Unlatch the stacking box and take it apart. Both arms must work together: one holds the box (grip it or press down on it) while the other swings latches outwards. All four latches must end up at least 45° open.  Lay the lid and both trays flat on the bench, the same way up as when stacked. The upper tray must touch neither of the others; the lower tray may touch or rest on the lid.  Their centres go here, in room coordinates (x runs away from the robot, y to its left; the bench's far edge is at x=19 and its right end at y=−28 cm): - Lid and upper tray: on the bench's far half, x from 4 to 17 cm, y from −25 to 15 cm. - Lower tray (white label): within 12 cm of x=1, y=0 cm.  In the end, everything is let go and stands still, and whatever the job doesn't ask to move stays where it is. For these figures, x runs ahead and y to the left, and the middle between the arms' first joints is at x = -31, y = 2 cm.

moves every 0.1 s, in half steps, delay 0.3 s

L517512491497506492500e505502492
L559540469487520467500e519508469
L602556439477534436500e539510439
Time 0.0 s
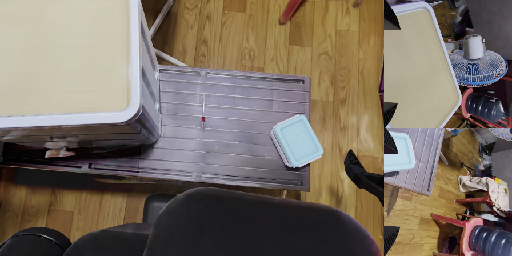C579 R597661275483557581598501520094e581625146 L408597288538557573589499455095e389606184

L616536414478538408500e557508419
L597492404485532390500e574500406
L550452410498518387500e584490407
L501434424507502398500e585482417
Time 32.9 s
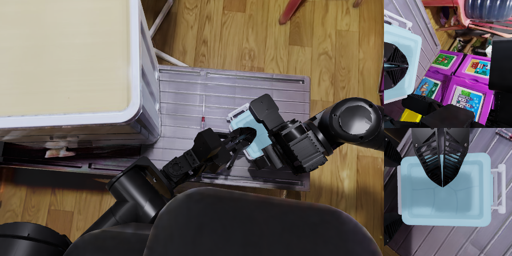C579 R553696268500600500586500551065e626608250 L543687283583533545552484416000e430655196

R514510479 L501508494
R516516475 L498508496
R516522475 L498508498
R516528475 L498508498
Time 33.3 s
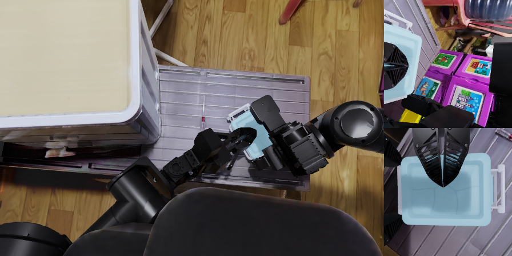C579 R553696268499600502586500551065e627608249 L543687282583533545552484416000e430655196

R514524479 L498508498
R510520483 L498508498
R507518487 L498508498
R507518489 L498508498
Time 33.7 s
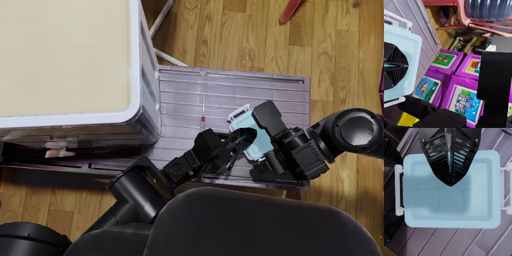C579 R555699266499600502586500551065e628609247 L543687282583533545552484416000e430655196

R505518490 L498508498
R505518490 L498508498
R505514492 L498508498
R505508492498500500504 L498508498
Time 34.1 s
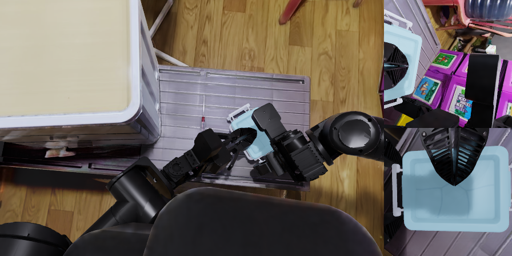C579 R555701265499600501586500551064e627610247 L543687282583533545552484416000e430655196

R505506492 L498508498
R505504492 L498508498
R505504492 L498508498
R505504492 L498508498
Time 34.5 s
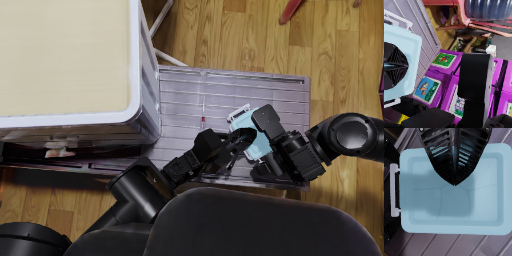C579 R555703265499600501586500551064e627611247 L543687282583533545552484416000e430655196

R505504492 L498508498
R505504492 L498508498
R505502492 L498508498
R505502492 L498508498
R503502494 L498508498
R503502494 L498508498
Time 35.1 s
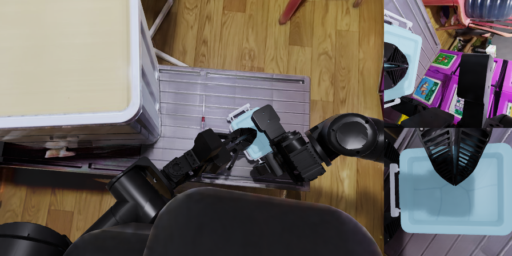C579 R555703265499600501586500551063e627611247 L543687282583533545552484416000e430655196

R503502494 L498508498
R503502494 L498508498
R503502494 L498508498
R503502494 L498508498
R503502494 L498508498
R503502494 L498508498
R503502494 L498508498
R502502496 L498508498
R502500496 L496508500
R502500496 L496508500
R502500496 L496508500
R502500496 L496508500
R502500496 L496508500
L496508500
L496508500
L496508500
R500500498498500500515 L496508500
R500500500498500500515 L496508500
R495502512502498500512 L496508500
R490502521504498500505 L496508500
R486502523 L496508500
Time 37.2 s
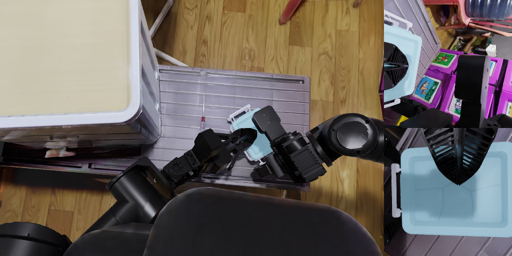C579 R556703264500600499586500551066e627611247 L543687282583533545552483416000e430655196

R488500523 L496508500
R490498519 L496508500
R488498519 L496508500
R486496519 L496508500
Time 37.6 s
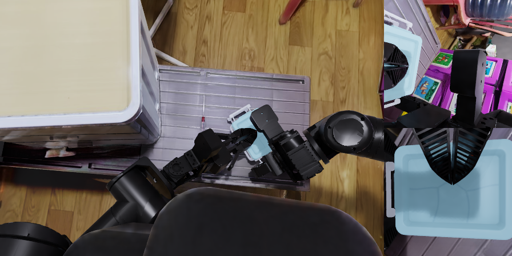C579 R556704265501600499586500551078e626611248 L543687282583533545552483416000e430655196

R486496521 L496508500
R488496519 L496508500
R491494515 L496508500
R491494511 L496508500
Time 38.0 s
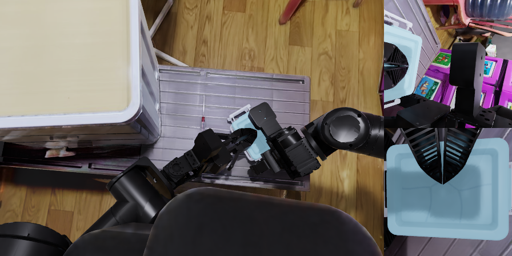C579 R555705266501600499586500552078e625612249 L543687282583533545552483416000e430655196

R491494513 L496508500
R491494513 L496508500
R491494511 L496508500
R491494511 L496508500
R491494511 L496508500
R491494511 L496508500
R491494511 L496508500
R493496509 L496508500
R495496508 L496508500
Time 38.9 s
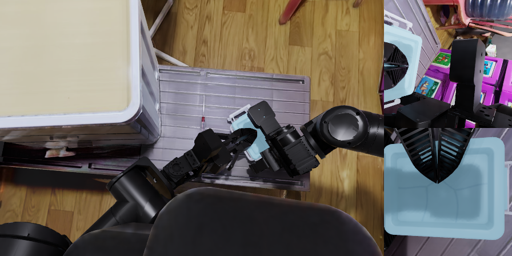C579 R555705267501600499586500552078e625612250 L543687282583533545552483416000e430655196

R495498506 L498508500
R497498506 L498508500
R497498506 L498508498
R497498506 L498508498
R497498506 L498508498
R497498506 L498508498
R497498506 L498508498
R498498504 L498508498
L498508498
L498508498
L498508496
R500500502500500500479 L498508496
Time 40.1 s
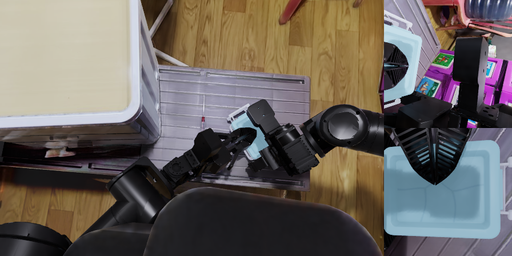C579 R554705268500600500586500552078e624612250 L543687282583533545552484416000e430655196

R500500502500500500479 L498508496
R502500502500500500484 L498508496
R502502500500500500492 L500508496
R502502500500500500492 L500508496
R502502500500500500492 L500508496
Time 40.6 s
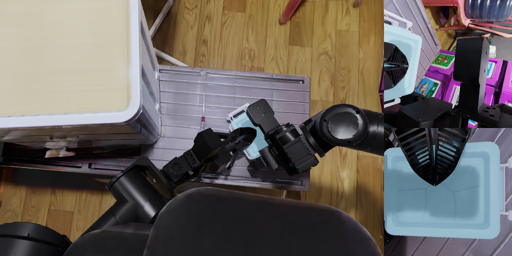C579 R553704268500600500586500552065e624612250 L543687283583533545552484416000e430655196

R507502493 L500508496
R511504485 L500508496
R514510479 L501508494
R514518475 L498508496
R514524475 L498508498
R516530473 L498508498
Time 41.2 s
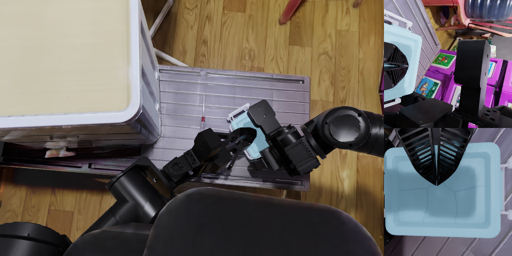C579 R554704268499600502585500552065e625612249 L543687282583533545552484416000e430655196

R514528475494502497490 L498508498
R512524479 L498508498
R510522483 L498508498
R509520485 L498508498
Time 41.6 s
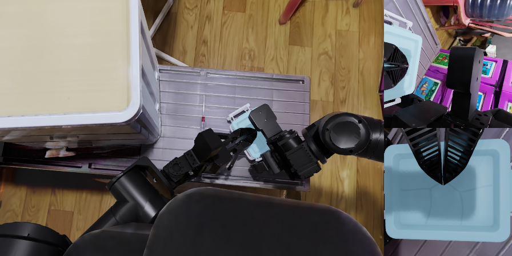C579 R554707267499600502585500552066e626612248 L543687282583533545552484416000e430655196

R507520487 L498508498
R507520489496500498504 L498508498
R507516489 L498508498
R507512491 L498508498
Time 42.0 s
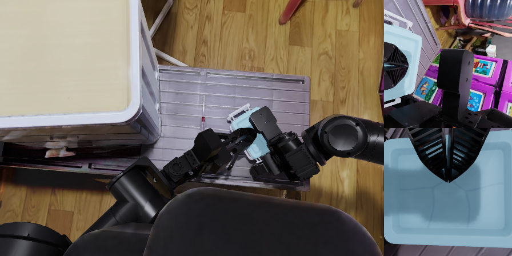C579 R555710266499600501586500551064e626613247 L543687282583533545552484416000e430655196

R505508490 L498508498
R505508490 L498508498
R505506490 L498508498
R505506490 L498508498
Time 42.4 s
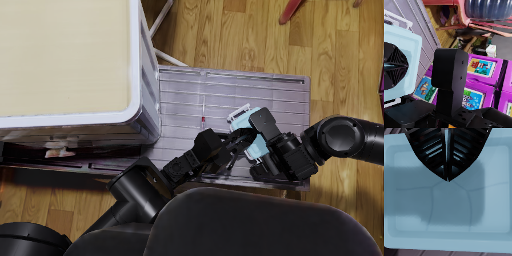C579 R555711265499600501586500551064e625614247 L543687282583533545552484416000e430655196

R505506490 L498508498
R505506490 L498508498
R505506490 L498508498
R505506490 L498508498
R505506492 L498508498
R505504492 L498508498
R505502492 L498508498
R505502492 L498508498
R505502492 L498508498
R505502492 L498508498
R505502492 L498508498
R505502494 L498508498
R503502494 L498508498
R503502494 L498508498
R505502494 L498508498
R505502494 L498508498
R503502494500500500532 L498500498
R503500494500500500532 L498490498
R500484500500500500525 L496486498
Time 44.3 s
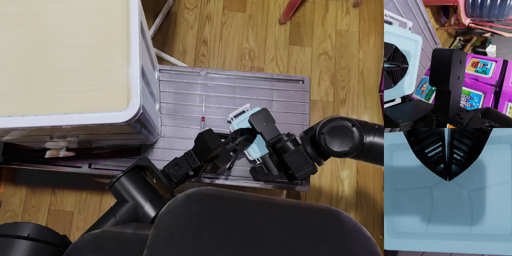C579 R555712265499600501586500551063e625614247 L543687282583533545552484416000e430655196

R497472506500500500511 L496484498
R497466512 L496482498
R495464512 L498478498
R495464512 L498474500
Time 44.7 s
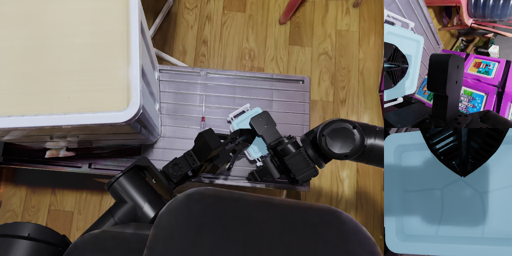C579 R556711263500600499586500551093e626614247 L542687282582535544552483416000e430654196

R495464510 L498474500
R497466512 L498476500
R495470514 L492476495
R495472516 L485476491
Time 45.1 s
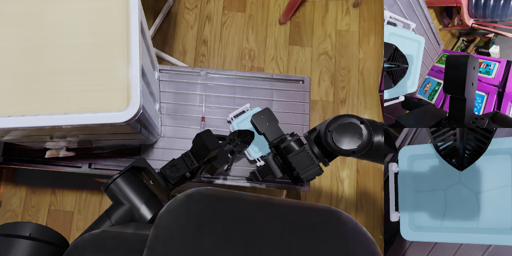C579 R556705263501600499586500551095e627612247 L541685281582536544552483416000e428654195

R492472517 L479478486
R492472517502500502500 L479478486
R492472517 L481478486
R492472517 L481478486
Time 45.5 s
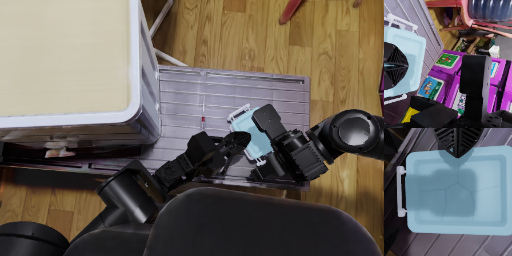C579 R556700264501600498586500551095e627609247 L538684279582536544552483416000e426652193

R492472517504500504500 L481478486
R493478515 L485478491
R490484521500500504500 L485478491
R486488527 L483476488
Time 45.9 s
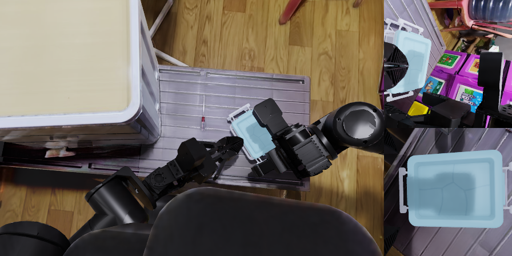C579 R555697265500600498586501551095e627608248 L534683276582536544552483416000e421649190

R485488535499500506500 L481478486
R483488533499500508500 L481478486
R485488535 L481478486
R485490531499500506500 L483478486
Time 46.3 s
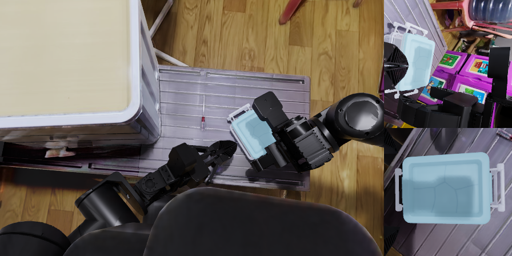C579 R554694268498600498586503551095e627607250 L529682273582536544552483416000e417645188

R485490529499500506500 L485480489
R490490525 L491482493
R486492521500500504500 L496480498
R486494521 L500478500
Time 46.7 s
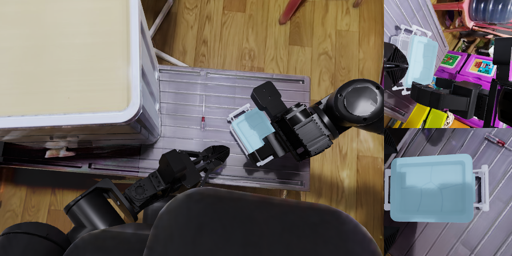C579 R552694273494600495585507551095e625606252 L525681270582536544552483416000e413641185

R486492523 L500480500
R486492519500500504500 L500480500
R488492519e494508503 L502480500
R490494519e494508503 L502480502
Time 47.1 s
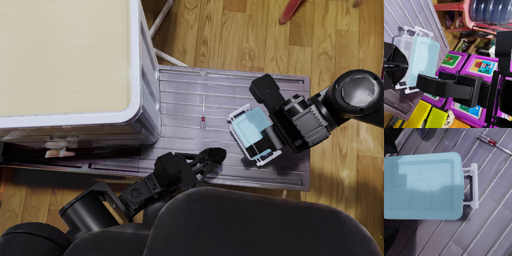C579 R550693277493600494586509551095e623606255 L523680268582536544552483416000e411638184

R487496513502500504500 L502482502
R489494513 L502482502
R491494513 L504480500
R489494513500500504500 L504480500
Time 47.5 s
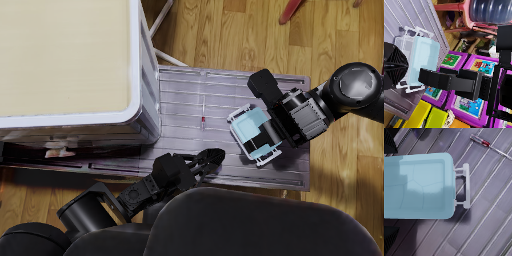C579 R549693279491599494585510551095e622607256 L522680268582536544552483417000e410638183

R489494513 L502482500
R491494515 L502482502
R489492515 L502480502
R491492515 L502480502
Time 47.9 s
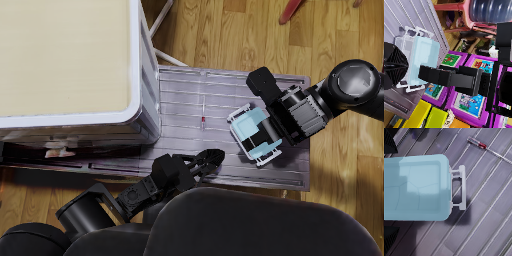C579 R547694280490599493585512551095e621608257 L522679268582536544552483416000e410637183

R491492515500500504500 L502482502
R489492515 L504482502
R488492517 L504480500
R491492511 L504480500
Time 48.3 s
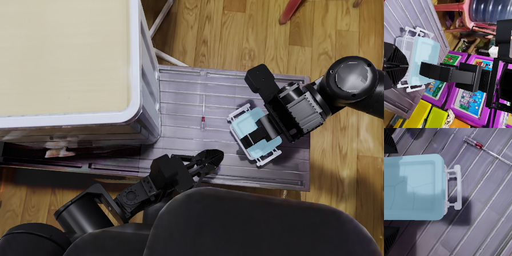C579 R547694282490599493585513551095e620608258 L521679267582536544552483416000e409636183

R493492509 L504482502
R493492507 L504484504
R493492507 L504484504
R493490507 L504488502
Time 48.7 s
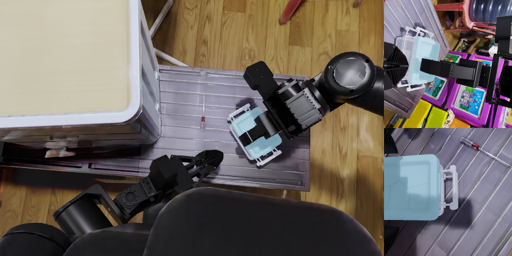C579 R546694283489599492585513550095e619608259 L521679267582536544552483416000e409636183

R493490507 L504488502
R493492507 L504490500
R495492508 L504490500
R495492508 L504490502
R495492508 L504490502
R495492508 L504490500
R495492508 L504490500
R496494504 L504490500
R496496502 L504490500
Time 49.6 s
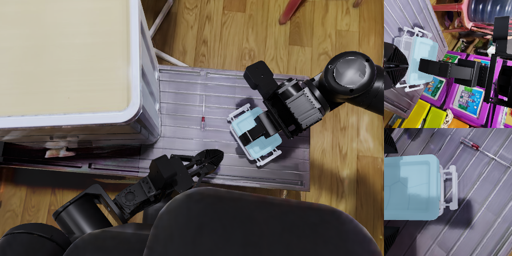C579 R546694283489599492585514551095e619608259 L521678267582535545552483416000e409636183

L504490500
L502494500
L502496500
hold
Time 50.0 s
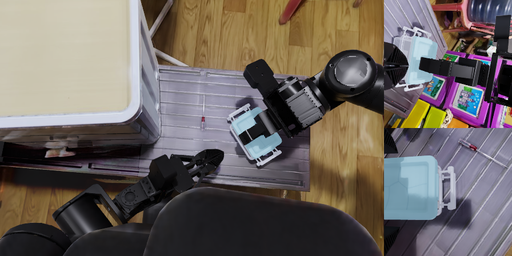C579 R545693284488599493585514551095e619608259 L521677267582535545552483416000e409636183

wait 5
R502512498500498502500
R502522496
R505526492
R503516494
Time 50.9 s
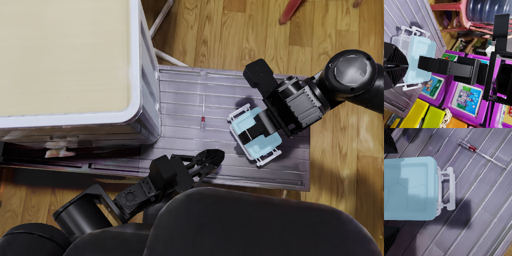C579 R545693284488599493585514551095e619608259 L521677267583534545552483416000e409636183

R495508494
R491506491
R491506489
R493506489
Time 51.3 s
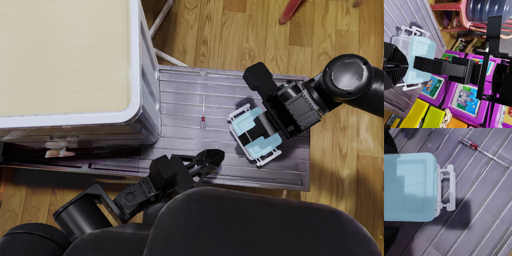C579 R545696284487599493585514551095e619609259 L521677267583534545552483416000e409636183

R497508492503498492500
R499510492507498485500
R499510492507498485500
R502508496507500485500
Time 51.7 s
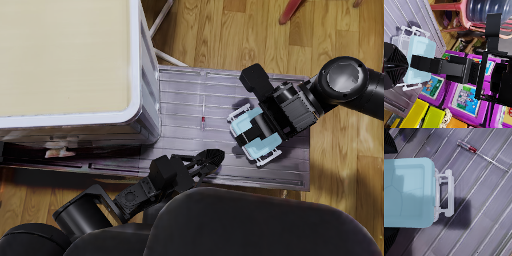C579 R543697283489599494585513551095e618610259 L521677267583534545552483416000e409636183

R502506496505500490500
R499502494
hold
hold
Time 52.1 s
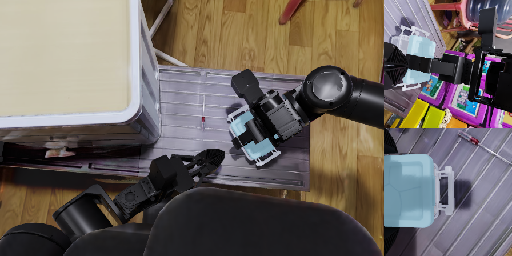C579 R543698283499600500585501552095e615611261 L521677267583534545552483416000e409636183

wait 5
R502502500500500500488
R502502500500500500488
R500500500500500500490
R500500500500500500494
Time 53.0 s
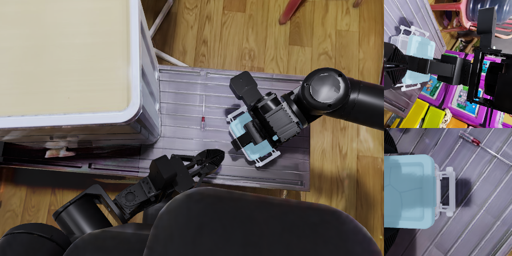C579 R543698282500600500585500552094e615611261 L521677267583534545552483416000e409636183

R500502500500500500494
R500502500500500500494
R500496500500500500504
R500490500
R500476500
R502462502
R500474504
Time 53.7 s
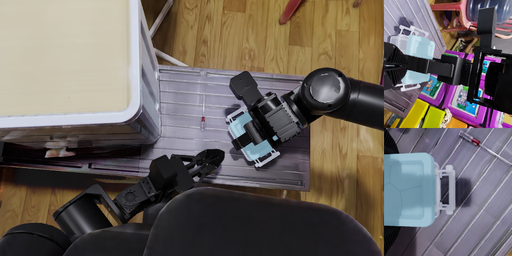C579 R543698282500600500585500553090e615611261 L521677267583534545552483416000e409636183

R499490506
hold
hold
R522498522
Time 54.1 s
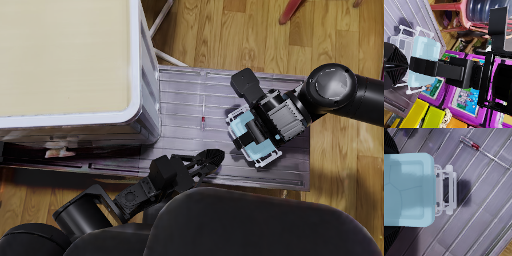C579 R543693282500600500585500553090e616609261 L521677267583534545552483416000e409636183

R544496544
R548496552
R544496550
R548498550
R546496550
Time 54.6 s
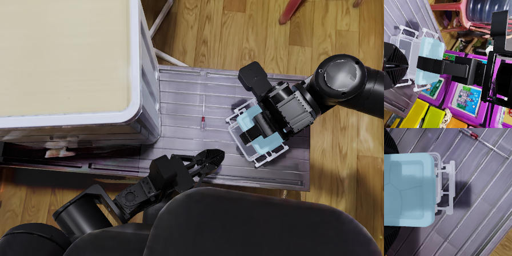C579 R549693287500600500585500553090e617607261 L521677267583534545552483416000e409636183

R546498548
R550502552
R546502548
R542512546
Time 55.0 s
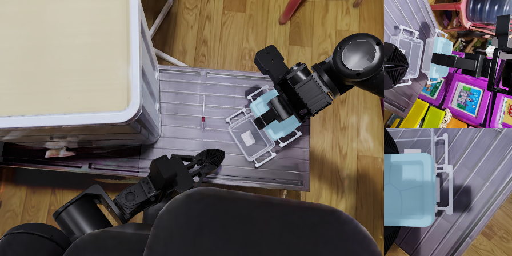C579 R558693296500600500585500553090e618605261 L521677267583534545552483416000e409636183

R540522544500502502500
R535522535
R517528515
R500534504
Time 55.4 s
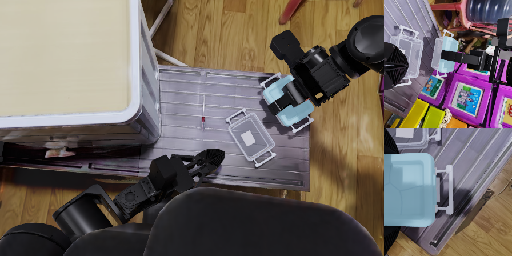C579 R567695306500600500585500553090e618604262 L521677267583534545552483416000e409636183

R496534496
R498528498e495496506
R498522498e495492508
R502516500
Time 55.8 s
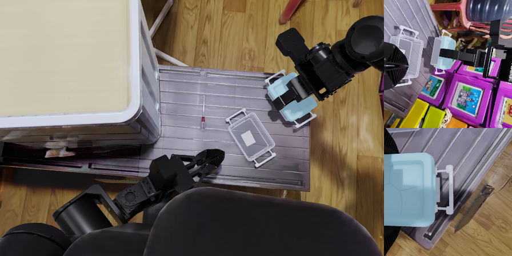C579 R571700309500600500585500552090e616606262 L521677267583534545552483416000e409636183

R500512502
R498510500
R498512498
R498514498
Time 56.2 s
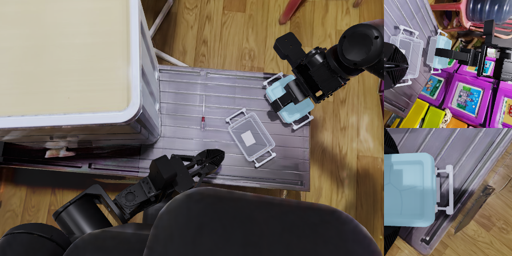C579 R571704309499600500585500552090e616606263 L521677267583534545552483416000e409636183

R500514498
R500512498
R498506498e497492506
R498504498e497492506
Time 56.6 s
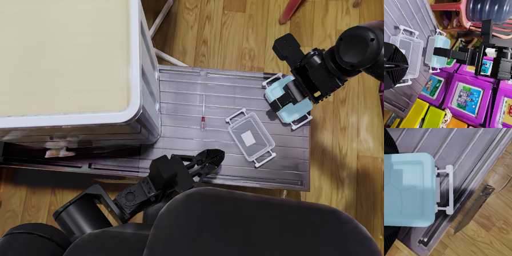C579 R571706309499600500586500552090e615607263 L521677267583534545552483416000e409636183

hold
hold
hold
hold
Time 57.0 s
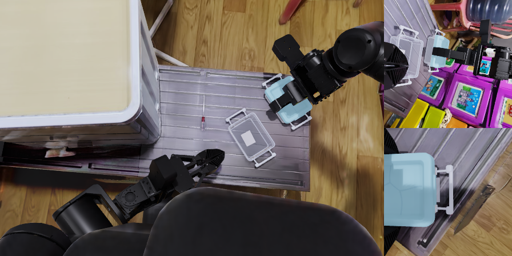C579 R571707309499600500586500552090e615606263 L521677267583534545552483416000e409636183

R498502498500500500514
R498502498500500500505
hold
hold
hold
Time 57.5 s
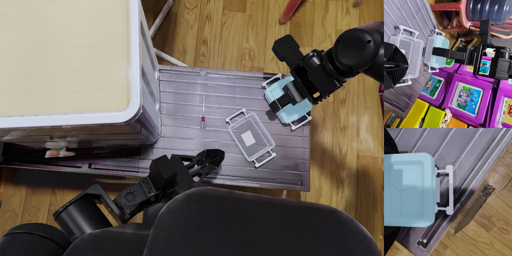C579 R571707309499600500586500552091e615606263 L521677267583534545552483416000e409636183

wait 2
R500488500
R500478500
R504482504
R503492506
